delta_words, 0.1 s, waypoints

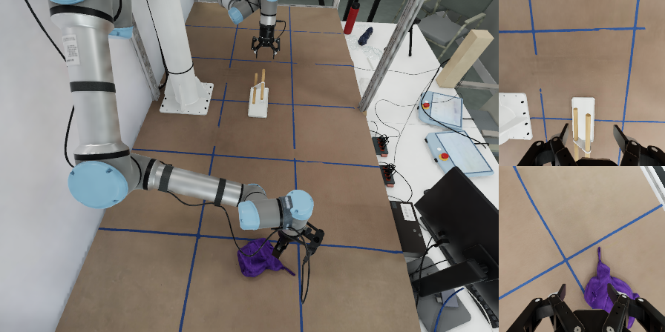R 134 907 291, 0 100 -1, -56 -1 -83, 87. L 93 811 1265, -1 98 -17, 100 0 -8, 87. Camera 1004, 1 82 57, 100 -1 0

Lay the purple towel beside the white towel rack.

R left 31 down 6 near 46 tipaway 1 ccw 4 open 1 L up 1 away 1 tipaway 0 open 1
